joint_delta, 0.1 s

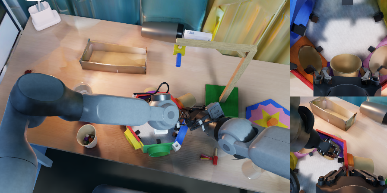R joints 27 44 -101 100 90 -6 11, 528 -74 103, 46 48 -75, 72 -69 0, 8. L joints -14 -77 86 -78 37 11 61, 552 34 49, 43 12 -90, -28 96 -1, 76. Camera 120 -13 1089, 40 7 -91, 18 -98 0

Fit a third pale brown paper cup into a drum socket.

R500500500500500500500492 L492506495476496504516508
